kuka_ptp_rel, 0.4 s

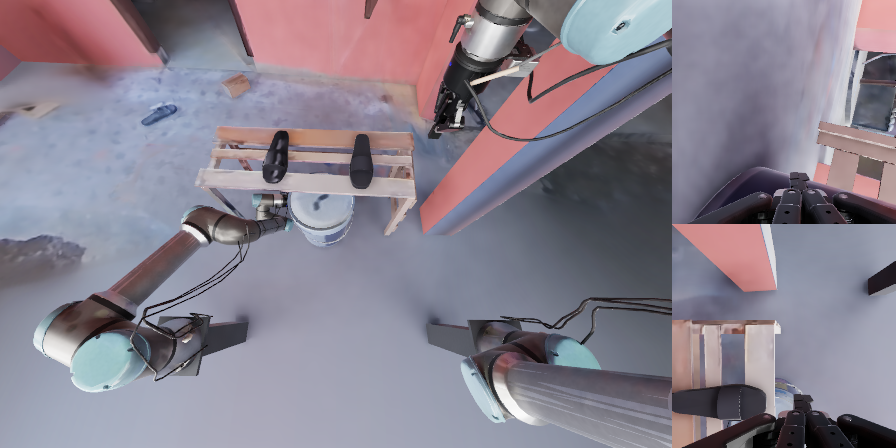R joints 107 -83 74 -82 -90 -69, 482 -217 810, 0 1 -100, -100 6 0, 0. L joints 71 23 37 -201 -142 111, 707 172 62, 19 -90 -39, 28 -33 90, 0. Camera 104 4 1178, 38 1 -92, 1 -100 -1

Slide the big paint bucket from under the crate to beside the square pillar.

R: GRIP(0.0)
L: PTP_REL {A1 -0.20, A2 0.12, A3 -0.75, A4 1.58, A5 -0.16, A6 1.51}
L: GRIP(0.1)
